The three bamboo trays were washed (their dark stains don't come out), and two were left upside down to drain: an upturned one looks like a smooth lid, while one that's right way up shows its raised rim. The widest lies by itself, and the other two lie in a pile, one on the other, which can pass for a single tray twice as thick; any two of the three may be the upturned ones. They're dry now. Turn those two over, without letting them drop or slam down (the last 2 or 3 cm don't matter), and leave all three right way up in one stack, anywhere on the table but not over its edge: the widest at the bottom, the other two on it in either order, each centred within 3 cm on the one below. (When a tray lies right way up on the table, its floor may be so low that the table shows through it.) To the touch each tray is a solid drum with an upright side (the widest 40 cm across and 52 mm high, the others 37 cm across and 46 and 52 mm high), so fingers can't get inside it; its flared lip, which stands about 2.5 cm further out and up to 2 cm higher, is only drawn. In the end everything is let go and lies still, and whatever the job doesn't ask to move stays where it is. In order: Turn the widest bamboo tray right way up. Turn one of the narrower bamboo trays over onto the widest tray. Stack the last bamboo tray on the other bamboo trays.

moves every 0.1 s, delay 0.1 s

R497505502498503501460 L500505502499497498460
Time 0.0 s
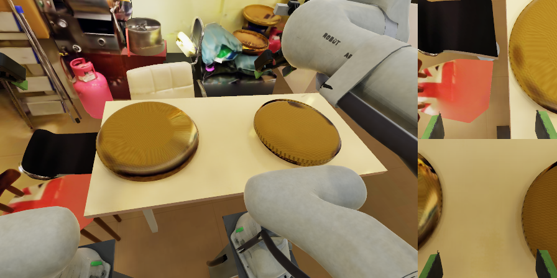C551 R558577380490587549598499522088e576537229 L393579343489588546598502520088e443535202

R494509504496505503460 L500510504498495496460
R488520509491510505460 L501520509495489491460
R481528513487515508460 L502528514493485488460
R476534518484518509460 L502533518491482485460
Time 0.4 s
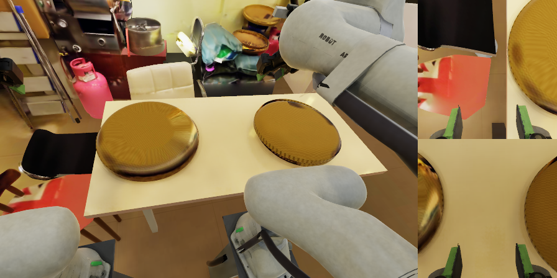C551 R557580380489588546599503517051e575535231 L393583344490590543597499525051e442533204

R475535522483519510460 L501534521490480485460
R475533525483520510467 L498532524491479485464
R476531526483520510483 L497530525491479485479
R477530527484520510492 L497530526491479484493
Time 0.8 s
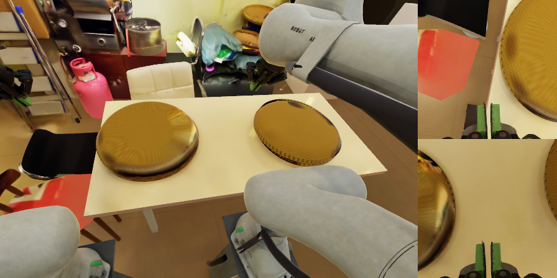C551 R549594384487594532599515495001e572524243 L395596348498595531588487545000e439523217

R477529527484520510500 L498530525491479484500
R476530526484520510500 L498530526491479484500
R476530525484520510500 L499530526491479485500
R475531525484520510500 L499531526491479485500
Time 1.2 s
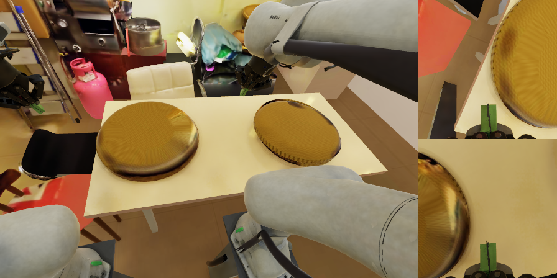C551 R544602388483596521595522476000e569516257 L395605352507597523576480561000e436516229

R475531525484520510500 L499531526491479485500
R474532524483520510500 L498531526491479485500
R473533523483520510500 L498531526491479485500
R472533523484520510500 L497531526491479484500
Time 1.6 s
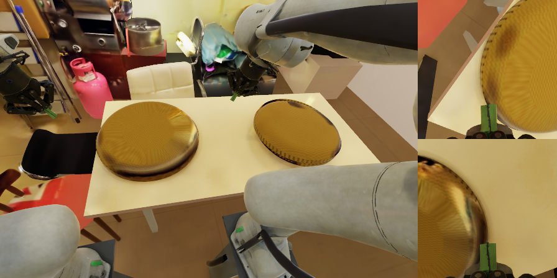C551 R538613391476597509585525454000e567511272 L397615357518597516559477577000e431511244

R472534522484520510500 L497532526492479484500
R473534521484520510500 L497532525491479484500
R473535520484521510500 L497532525491479484500
R474535520484521510500 L498532525491479484500
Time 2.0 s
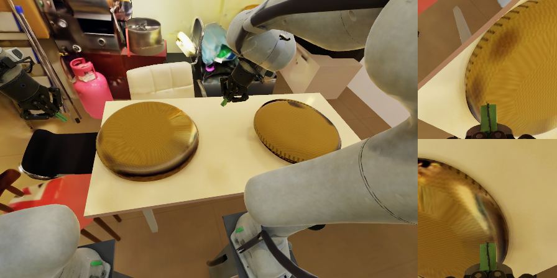C551 R531623395467594498572524435000e564509288 L397625362530595511539477589000e425509260

R474535520484521510500 L499531525491480484500
R475536519484520510500 L500531524490480484500
R475536519484520509500 L500531523490480483500
R476537518484520509500 L500531523490479483500
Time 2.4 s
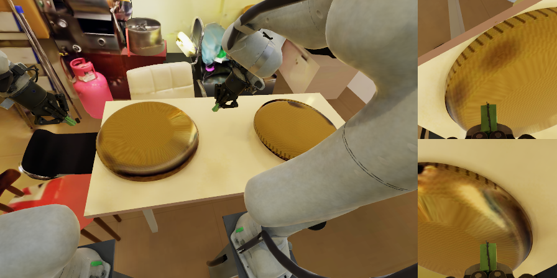C551 R524634397456590491555519419000e561510303 L398636368542590510517481597000e419511275

R477535518485520509500 L499529523491480484500
R482526516489515507500 L499520518493485487500
R484522515490513506500 L499516517494487489500
R485517514491512506500 L500512516495488489500
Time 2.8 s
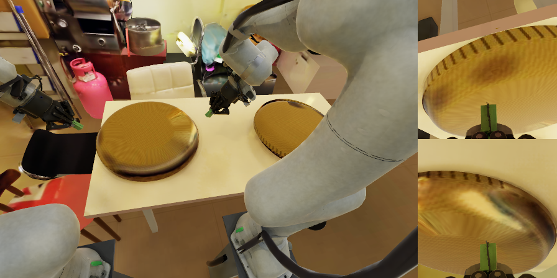C551 R518645399447584487540511409000e559513316 L398646372552585510498489599000e413515287

R486514513492512506500 L500510515495489490500
R487513511492510505500 L500509513496490491500
R489509510494508504500 L500506511497492493500
R490507509495507504500 L500504510498493494500
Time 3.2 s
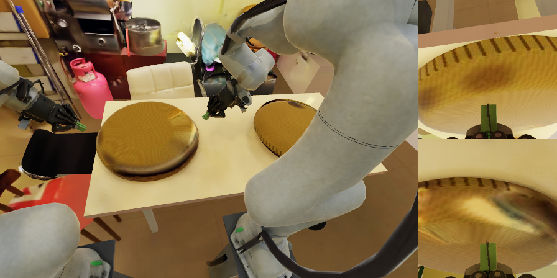C551 R515650401443581486531505405000e558516322 L398650375557581511488494599000e410518293

R490505509495506504500 L500502509498494494500
R490505508495506504500 L500501509498494494500
R489505508495506504500 L500502509498494494500
R489506508495506504500 L500503509498493494500
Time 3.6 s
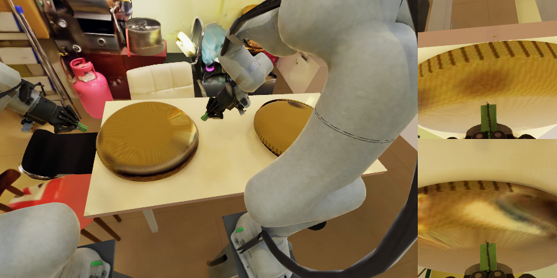C551 R514652402440579486526503403000e557517325 L399652376559580512484497599000e409519296

R490505507496505504500 L500502508498494495500
R492503507496504503500 L500500507499496495500
R493500506497503503500 L500497506499497496500
R493498506498502503500 L500495506500497497500
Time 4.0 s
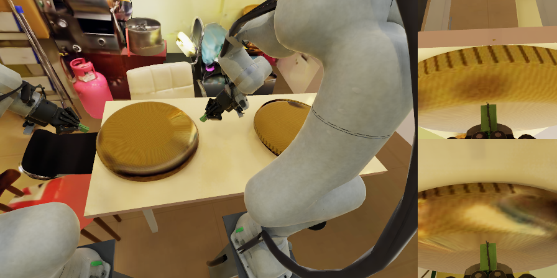C551 R513654402439578486523500403000e557518327 L399654377561578513480499598000e408521298

R494497506499502502500 L500495506500498497500
R494497506499502502500 L501494505500498497500
R496498505 L500496504
R497500504 L500498503
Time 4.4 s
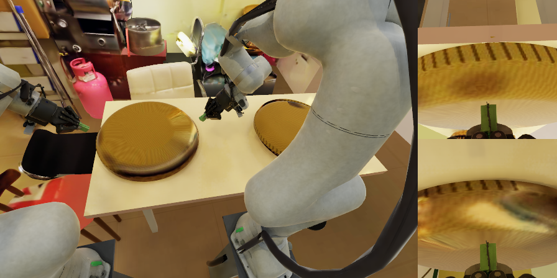C551 R512654403438577486522500402000e557518328 L399653378562577513479500598000e407521298

R498501502
hold
hold
hold
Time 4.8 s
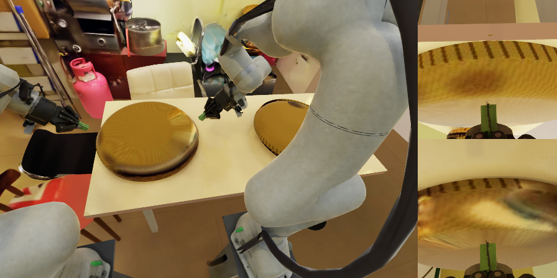C551 R511654404437576486521499402000e556519329 L399653379563577514478500598000e407521299

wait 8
R500513500 L501514501
R499524500 L503525502
R499527500 L503527502
R499533500 L502531502
R498533502 L500530503
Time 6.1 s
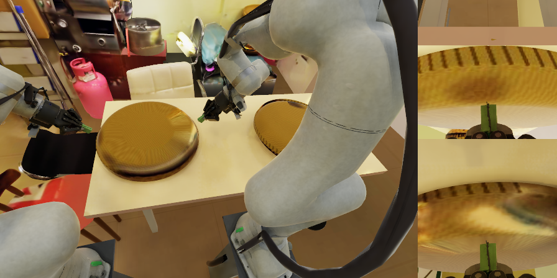C551 R510657403436576486520498402000e556520331 L401657379564576513477502597000e406523301

R498530503 L499527503502501502500
R498526504 L499524503503501503500
R499522504 L498520503503501503500
R500519504 L498517502503501503500
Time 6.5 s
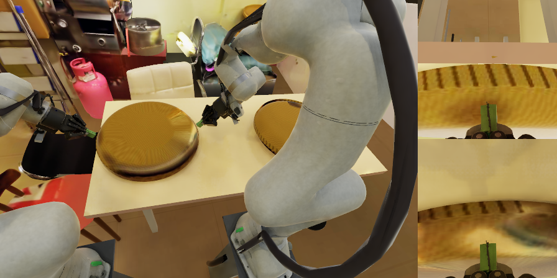C551 R509664402436576485520497402000e555523335 L402664379564576513477502597000e405526305

R498515503 L500513502502502502500
R496513502 L502511503502502502500
R494512502 L504510503502502502500
R494511502503498499500 L504509503502501503500
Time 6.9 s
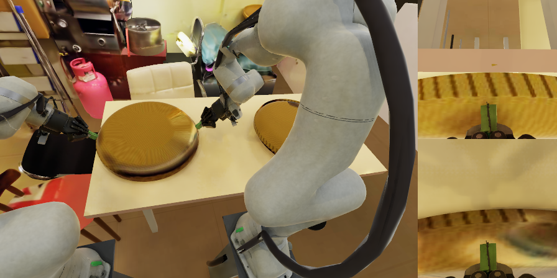C551 R508667402436576485520497402000e554525337 L403667379564576513477503597000e404527307

R497510502503498499500 L502508502502501503500
R499509502502498499500 L500507501502501503500
R501509502 L499506500502501503500
R501508502 L498506500502501503500
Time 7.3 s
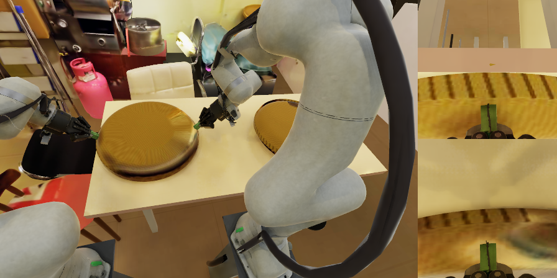C551 R506668402436575485520497402000e554525338 L404668380564575513477502597000e404528307

R501508502 L498506499502501503500
R502507502 L498506499502502503500
R501507502 L499505498502502502500
R501505501 L501504498
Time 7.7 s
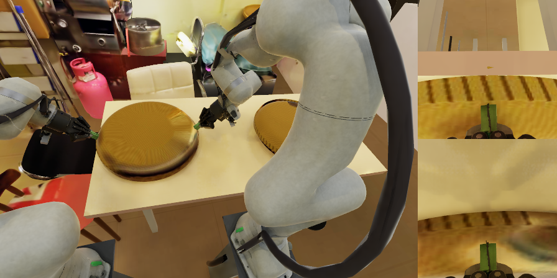C551 R507669403436576485521498402000e554526339 L403668380563576514478501597000e404528307

R500503501 L501502498
L501500498
L500499498
L500499498
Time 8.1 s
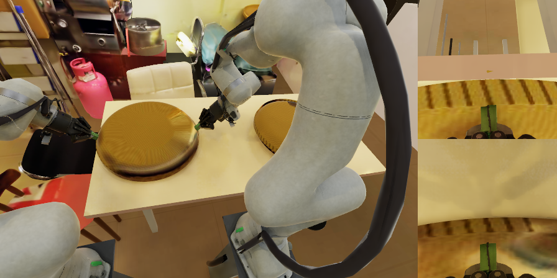C551 R507670403437576485522499402000e553526339 L404670380563577514479500598000e404528308

L499498498
L499498498
L499498499
L500498499
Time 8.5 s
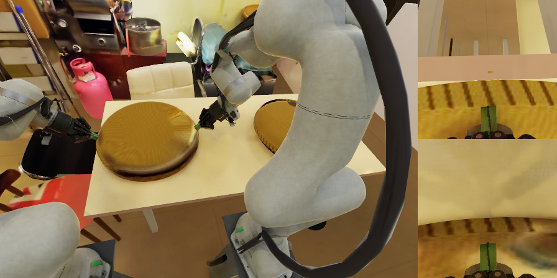C551 R507670403437576485522499402000e553526339 L403670380563577514479500598000e405528308

L500498500
L501498500
L501498500
R495499498 L506498501
R490499497 L510498502
R484499495 L516498503
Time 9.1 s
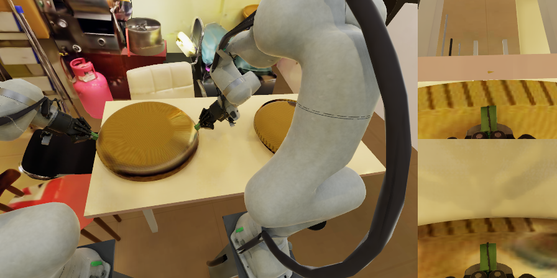C551 R506670403437576485521499402000e553526339 L404670380563577514479500598000e405528308

R480499494 L520498504
R479499494 L521498505
R474498491 L528497505
R474492490 L528492505
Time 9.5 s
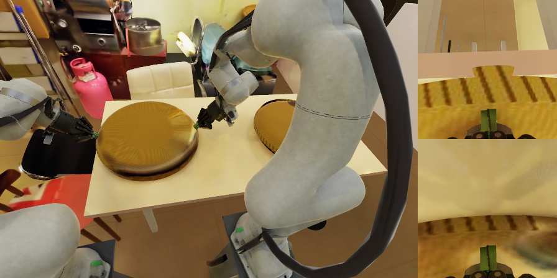C551 R505670404438577487521500402000e552526339 L405670381561578515478499598000e406527308

R475487488 L528488504
R475476488 L528477504498501497500
R475466487498500502500 L528467503498501496500
R475452486496499507500 L529456503499501491500
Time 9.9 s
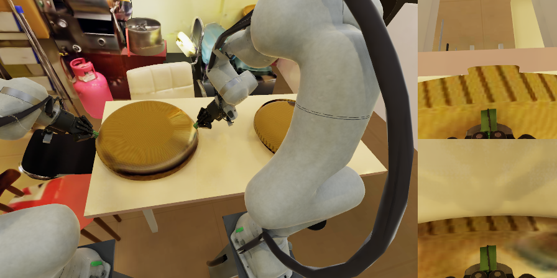C551 R504670405438578488520501402000e552526338 L405668382559579516477497597000e407526306

R475442484495499512500 L530448500500502486500
R476435479492498519500 L532444497501503478500
R477433477491497525500 L534443495502503473500
R478433476490497528500 L534443497503504469500
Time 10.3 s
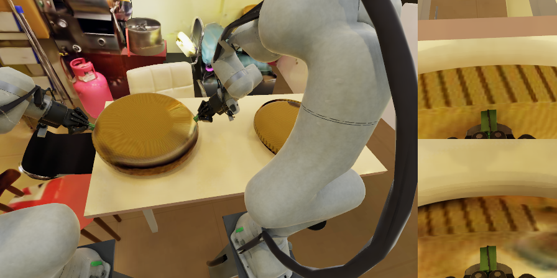C551 R504659406432572488519502402000e554523335 L405656382565573519475496597000e407522301

R477435478491497530500 L533443502504504468500
R476436480491497530500 L532444506505504468500
R474437483492497530500 L531445508506504469500
R473437484492497530500 L530446508506505469500
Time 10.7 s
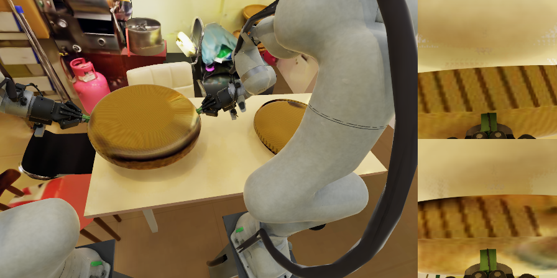C551 R505644404416551485518500402000e560521333 L407641380582553523474498597000e404522297

R473437484492496530500 L530448507506506468500
R472438484492495530500 L530449506506506468500
R472440484492495530500 L530451506506506468500
R471446485492494528500 L530454506506507470500
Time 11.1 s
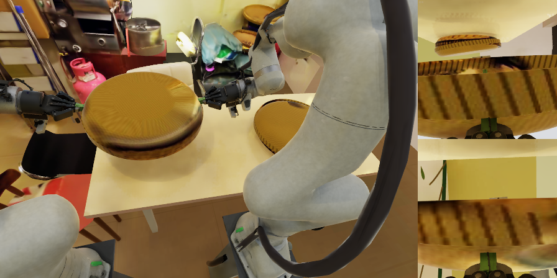C551 R505627404405527484516501401000e565521333 L408626381592529527472498596000e399523297

R471452485492494526500 L530456505506507471500
R471468485507492522500 L530469505516509482500
R471481485521492518500 L529481504527510492500
R471490484539492516500 L528490504543510503500
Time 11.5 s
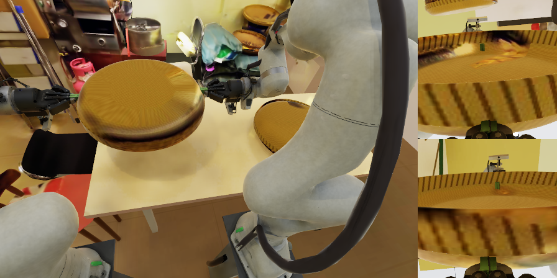C551 R505615404401506485516508402000e567522335 L409615381595507529472492596000e395525298

R470492484551492517500 L527492503554510508500
R470491484561492518500 L527493503563510511500
R470491483566491519500 L528493502568510513500
R470491483569491519500 L528494501570510514500
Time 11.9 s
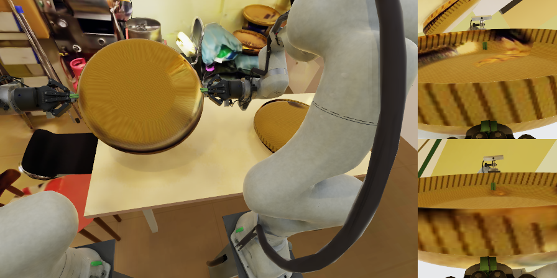C551 R505615404401504485514561422000e568523336 L409614382596505529480438576000e394526298

R471492483571491519500 L528496500572510515500
R471493482569491518500 L528497500572510516500
R471494482550491514500 L529498500550510510500
R471495481550491513500 L529499499551510511500
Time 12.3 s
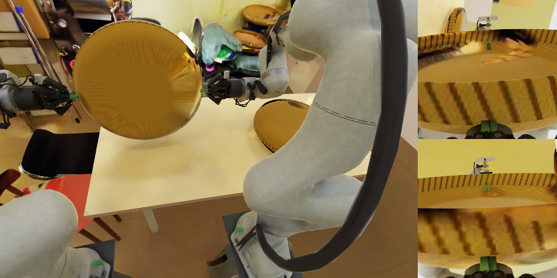C551 R505614405401502485504600492000e568523336 L409613382595502530500400508000e393526297

R471496481556491514500 L529500499556510513500
R470496481565491516500 L528500499565510516500
R470497480568491516500 L528501499568510517500
R470498480569492516500 L528502498569510518500
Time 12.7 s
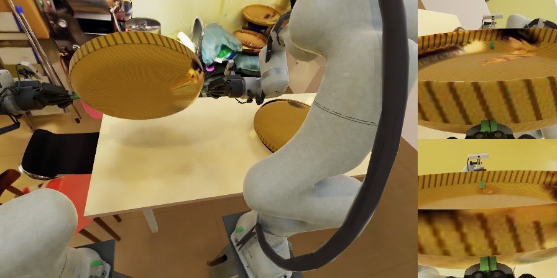C551 R505613405401502485495589546000e569523336 L409613383595501530515411456000e393526297

R470498480567492515500 L529503498567510518500
R471498480565492515500 L529503497565510517500
R471498480555492513500 L529502497555510515500
R470498480547492511500 L529502497547510512500
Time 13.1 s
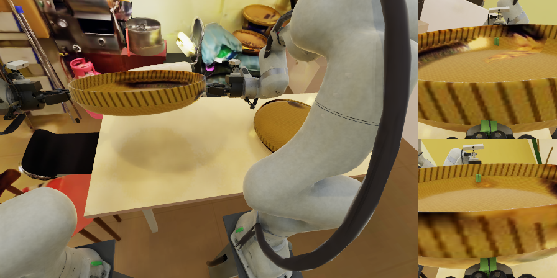C551 R505613405401502486487534593000e569523336 L408613384595500530528466410000e392526296

R471507480530491502500 L529511496527511513500
R471516480517491493500 L529520496512511515500
R473524479508491485500 L528529496500510518500
R474529476505491479500 L529531495496510521500
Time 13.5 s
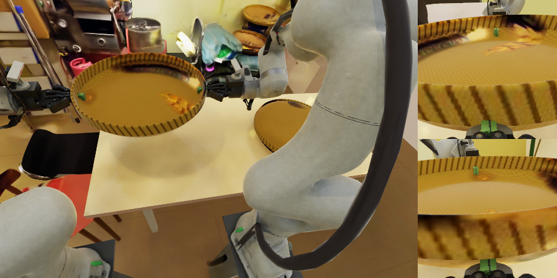C551 R505617406401507487487501599000e569523336 L408617384595507529529499404000e392526296

R476529474504490476500 L529531494493509523500
R478526473504491475500 L531530493493509524500
R479524471503491475500 L531529492492508523500
R480523469502493475500 L532529491491507522500
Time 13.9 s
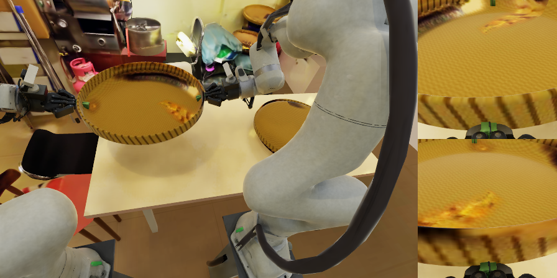C551 R505629408406530487486497599000e566522334 L407628385591531527527503404000e396523295

R480524468501493475500 L531529491490507522500
R481524467500494475500 L531529491489506521500
R481523467500494475500 L531528492489506521500
R481523469500495475500 L531528494489505521500
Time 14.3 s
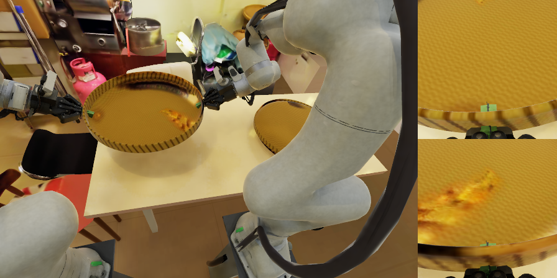C551 R506640408417555488484497599000e562520330 L408639384580555524526504403000e403520294

R481522470501495476500 L531527494489504521500
R481522470501495476500 L531526495489504521500
R480522471501496477500 L531526495489504520500
R480521472501496477500 L530525496490503520500
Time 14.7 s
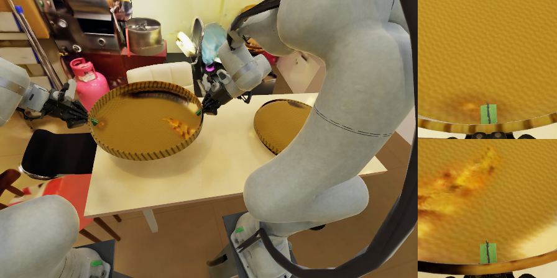C551 R507651407435575491483497598000e558519328 L408650383563575519524504403000e408518293

R478521473500497481500 L530526498491503517500
R478522475499497484500 L530526499492503513500
R477525477498497490500 L530528500493503507500
R476530479497497495500 L530532502495503502500
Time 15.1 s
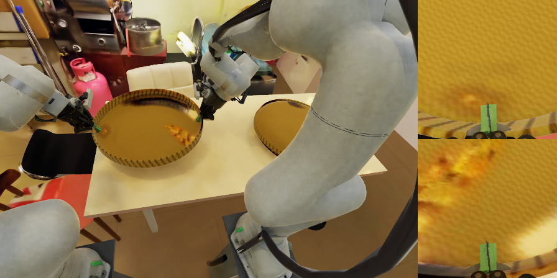C551 R508660405452587494482496598000e554519328 L408659381546588514524504403000e412518295

R477529482496497498500 L527531504495502498500
R478527484495497500500 L525529506496503497500
R482520488496496502500 L520522507497503496500
R485513493497497503500 L515516510498503496500
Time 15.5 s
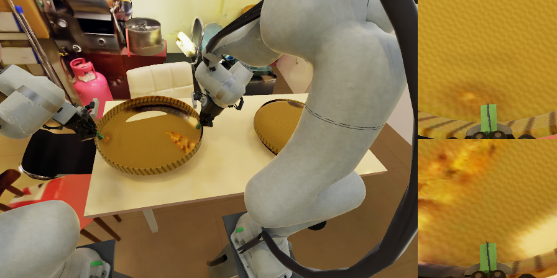C551 R509669402456590493482499598000e552521332 L408667378543590512523501403000e411520299

R489506498498497503500 L509510512499502496500
R493504499498498503500 L505506512500502496500
R496504500498498503500 L502505511500502496500
R499503501498499503500 L500504509500502496500
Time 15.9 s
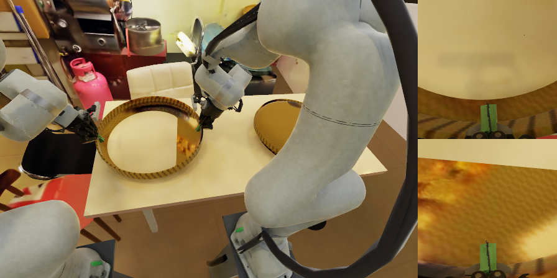C551 R509671402457590492480500598000e552523334 L408670378543590510523500403000e410522301

R501502501498499503500 L497503508500501496500
R504501502 L494502508500501496500
R506500503 L491502507499501496500
R505499503 L491501507499501497500
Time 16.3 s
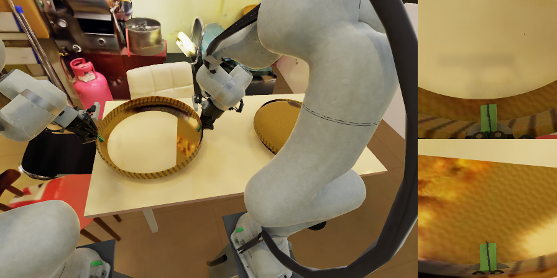C551 R510671402456589491480500598000e552523334 L408670378544589510522501402000e410522301

R503499503 L493502507499501497500
R501500502 L495503506499501497500
L497503506499502497500
L497503506499502497500
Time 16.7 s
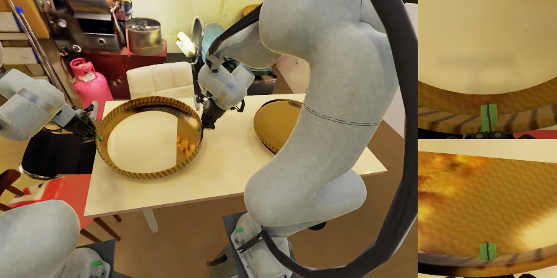C551 R512671402455589491480500598000e553523334 L407670378544589511523501403000e409522301

L497503506499502497500
L496504506
L497504504
L499503502
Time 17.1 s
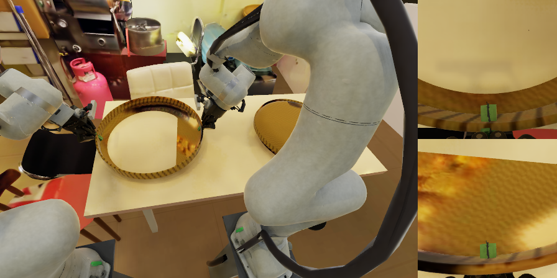C551 R512671403454588490480500598000e553523335 L406670379546588510522500402000e408523302

hold
L502499499
L502498499
L501497498
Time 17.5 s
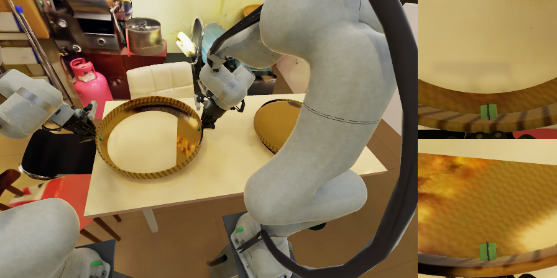C551 R511671403454588490480501598000e554523336 L406671380547588509521499402000e407524303

R502499499 L500497498
R502499499 L499498498
R502499499 L499498498
R502499499 L500498498
L500498498
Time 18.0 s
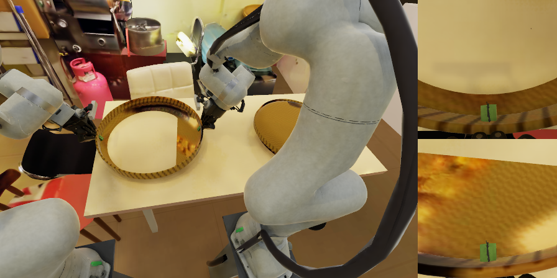C551 R511671403454588490479501598000e554523336 L406671380547588509520499402000e407524303

R507491501 L494490497
R513483502 L488483495
R517461503 L485465494
R518440503 L483449493
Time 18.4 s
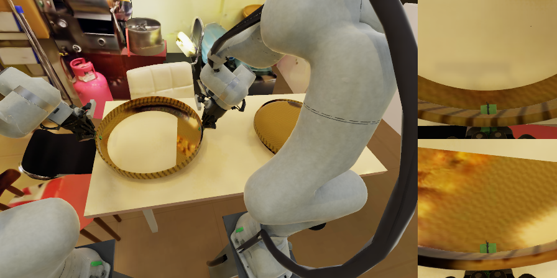C551 R513671403455588489478501598000e555523335 L404669380546588509520499402000e407523301

R525429503 L497440496
R532427501 L511437500
R540443499 L527452503
R546462496501502499500 L539469504500500500500
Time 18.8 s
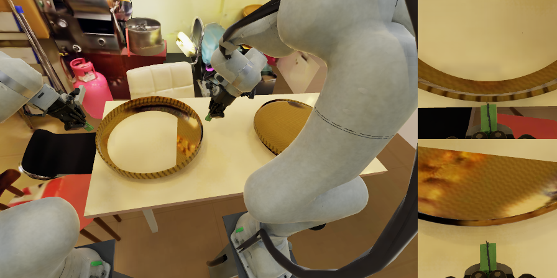C551 R521654407454588489477500597000e558517326 L402652380547588509521499402000e411517293

R548477494 L546483505
R547487494 L549492507500502499500
R545490495500501499500 L548495510500501498500
R545490496 L547495512501501497500
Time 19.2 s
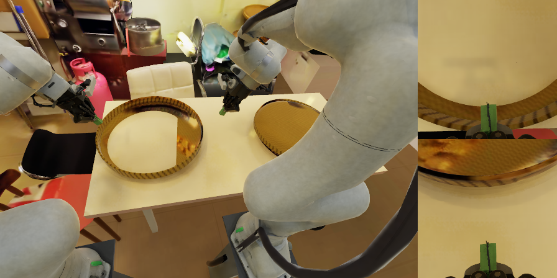C551 R536647408456589490480501598000e562515320 L414646382547588507519498402000e416514288

R545488498501500499500 L547495514502500497500
R544487501 L548495516502500496500
R544486503501499499500 L549495517503500496500
R544486504 L549495519503500496500
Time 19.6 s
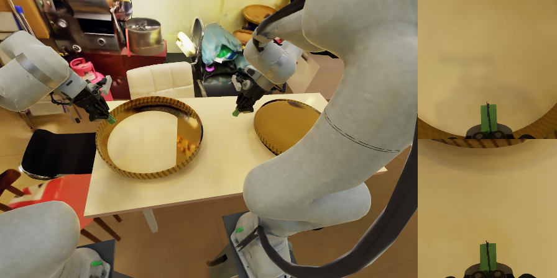C551 R551647407458590490481501598000e565515320 L427645383549587504515497401000e419514288

R544487505501499499500 L549495521503500495500
R544489506 L549495522503500495500
R544492507501499499500 L549497523503500494500
R544494507501499499500 L550499524502500494500
